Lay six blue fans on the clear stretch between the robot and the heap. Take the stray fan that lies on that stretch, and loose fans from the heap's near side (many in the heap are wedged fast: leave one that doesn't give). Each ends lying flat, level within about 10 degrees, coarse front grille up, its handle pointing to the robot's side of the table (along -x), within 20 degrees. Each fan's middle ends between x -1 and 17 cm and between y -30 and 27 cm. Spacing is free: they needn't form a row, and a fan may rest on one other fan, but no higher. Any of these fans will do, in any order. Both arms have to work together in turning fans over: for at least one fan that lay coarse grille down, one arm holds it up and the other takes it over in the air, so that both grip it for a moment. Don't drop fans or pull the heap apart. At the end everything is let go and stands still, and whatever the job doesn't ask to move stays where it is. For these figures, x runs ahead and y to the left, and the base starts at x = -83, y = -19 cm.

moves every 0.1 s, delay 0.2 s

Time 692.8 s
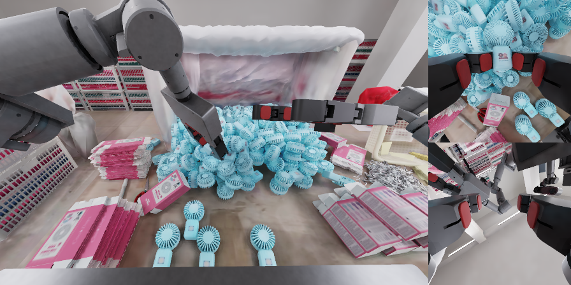C535 R534533327406482472533459415106e655555291 L496591368520589542568518429015e415513295 E500535

L500483485e499486488
L500496496e498493494
hold
hold
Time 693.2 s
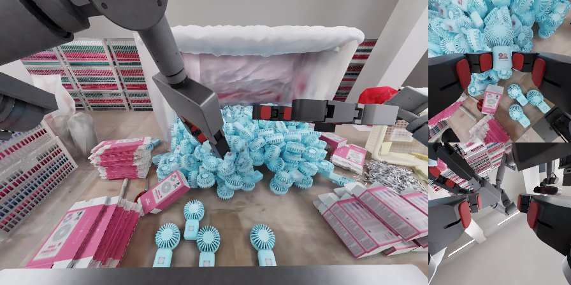C535 R534533327406482472533459415106e655555291 L496582360520589542568518429015e415507290 E500535

hold
L500500500504518508494
L500500500509536516494
L499500500510540519494
L500500501509540519494
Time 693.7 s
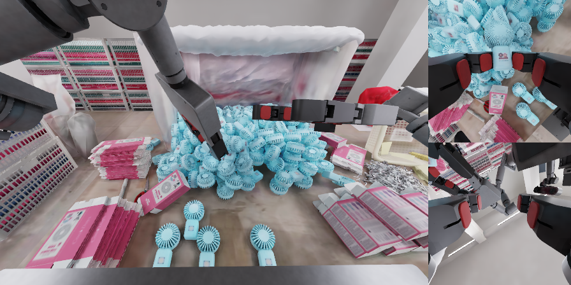C535 R534533327406482472533459415106e655555291 L496582360520589542551527419015e415507291 E500535

L500500501509541519494
L499501500510541519494
L500500500510540519494
L500500500510540520494e502501500
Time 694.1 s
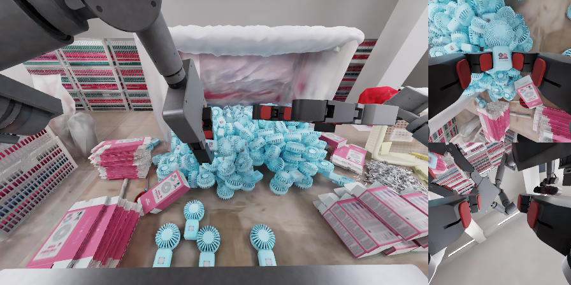C535 R534533327406482472533459415106e655555291 L496581360521588542485545412015e414509292 E500535

L500500500510541520494
L500500500509541519494
L500500500509541519494
L500500500509540519494
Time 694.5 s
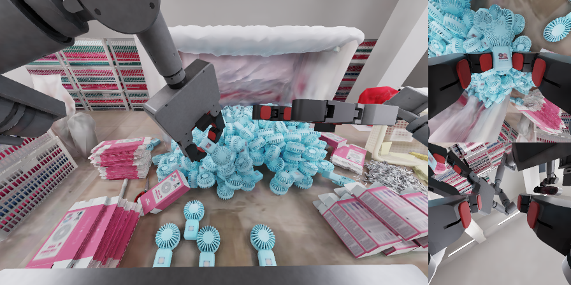C535 R534533327406482472533459415106e655555291 L496581360520588543426542447015e414510293 E500535

L500500500505523511494
L499501501501505503494
hold
hold
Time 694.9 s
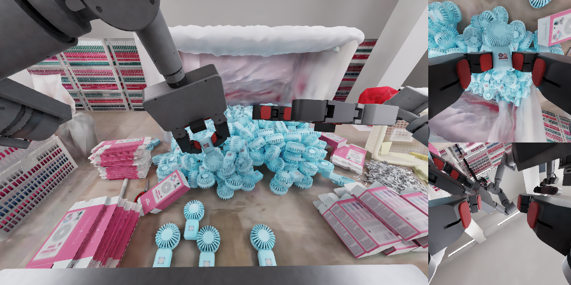C535 R534533327406482472533459415106e655555291 L496581360520588542405528488015e414511294 E500535

hold
L504502497500503499494e494502503
L514508489498510497494e486509510
L525513478496519494494e477518518
L534513468496526491494e468527523
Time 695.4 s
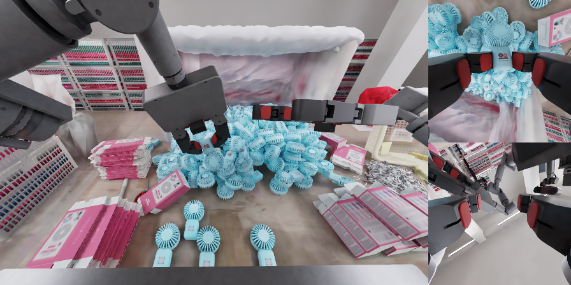C535 R534533327406482472533459415106e655555291 L497582359523589541404528492015e412513296 E500535

L537506461498531487494e461536525
L535494457501532483494e455544524
L530482456504530480494e454549519
L521475461507527479494e456551513
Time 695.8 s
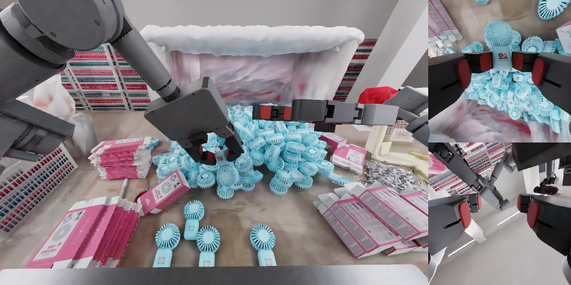C535 R534533327406482472533459415106e655555291 L512586344549584523414543529015e399525304 E500535

L511469469510522479494e459549507
L504468476510516482494e465543502
L498474484509511487494e475531498
L498485491505506492494e485520498
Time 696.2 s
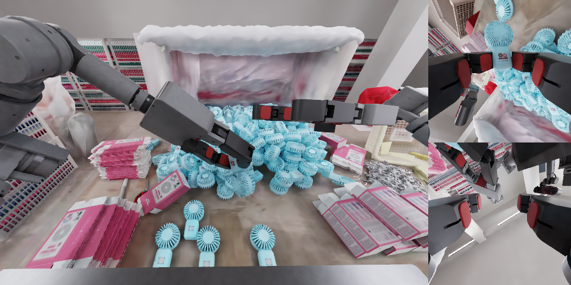C535 R534533327406482472533459415106e655555291 L520574329577563507447558562015e382544310 E500535

L499494497502502496494e493508499
hold
hold
hold
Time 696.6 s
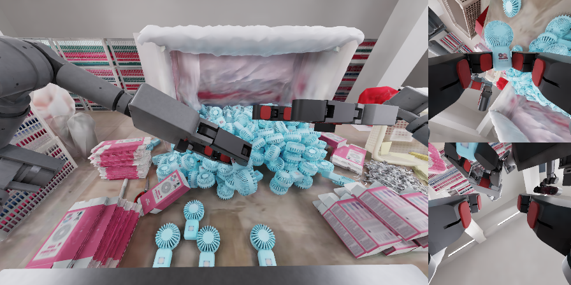C535 R534533327406482472533459415106e655555291 L519568325584554505459558570015e375552309 E500535

hold
R500530502498499496500e498508502
R504596499494496488500e493525508
R510643487490493482500e489537509
R512617480490494486500e491531505
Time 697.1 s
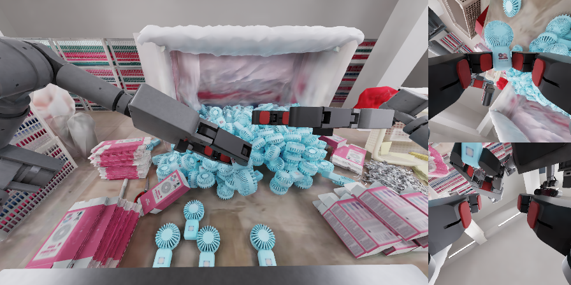C535 R535544327405486471532456416106e654557292 L519568325584554505459558570015e375552309 E500535

R506551486495497494500e497515501
R502507497
hold
hold
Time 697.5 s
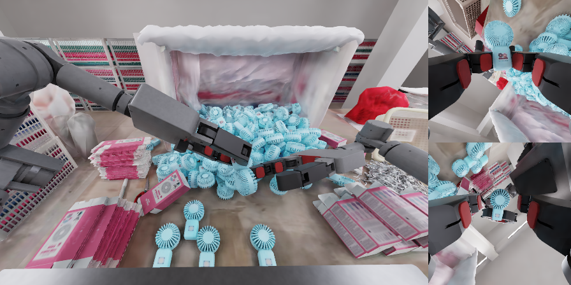C535 R538581322406498465530443424106e651567294 L519568325584554505459558570015e375552309 E500535

hold
R488500498501500501500e499501501
R464498491504499502500e499503500
R447496483505499504500e500504499
R457497482504500503500e501503498
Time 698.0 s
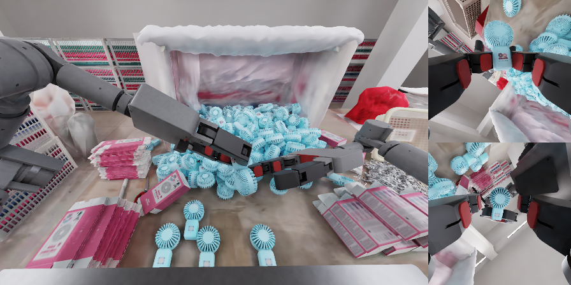C535 R534580321406498465530444423106e651568294 L519568325584554505459558570015e375552309 E500535

R482498494e502501498
R497500498
hold
hold
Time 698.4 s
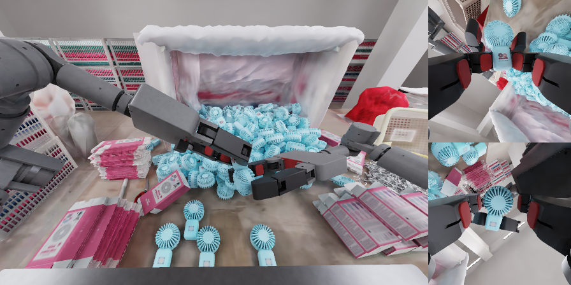C535 R520579315407496464533449420106e651569294 L519568325584554505459558570015e375552309 E500535

hold
R500500501500500500460
R500500500500500500460
R500500500500500500460
R500500500500500500460 L500500500499500500492
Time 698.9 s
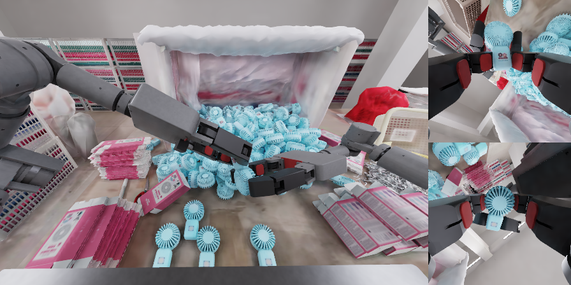C535 R520579316407496464533449420066e651569294 L520568325584554505459558570016e375552309 E500535

R500500500500500500460 L500500500499500500492
R500500500500500500460 L500500500500500500492
R500500500500500500460
R500500500500500500460
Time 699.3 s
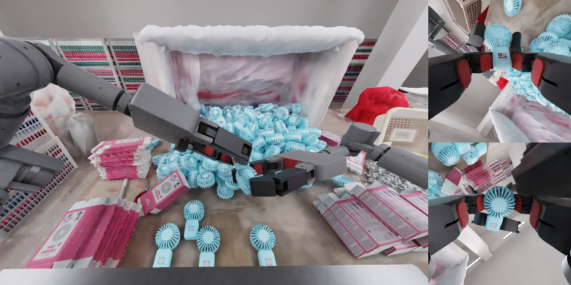C535 R520579315407496464533449420055e651569294 L520568325584554505459559570017e375552309 E500535

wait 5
L500500500500500500540
L500500500500500500540
L500500500500500500540
R500500500500500500460 L500500500500500500540
R500500501500500500460 L500500500500500500540
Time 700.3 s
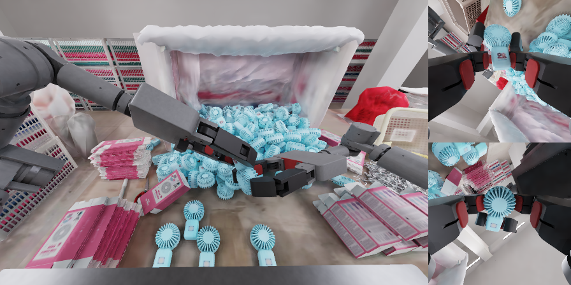C535 R520579315407497464533450420052e651569294 L519568326584554505459559570059e375552309 E500535

R500500500500500500460 L500500500500500500519
R500500499500500500460 L500500500500500500505
hold
hold
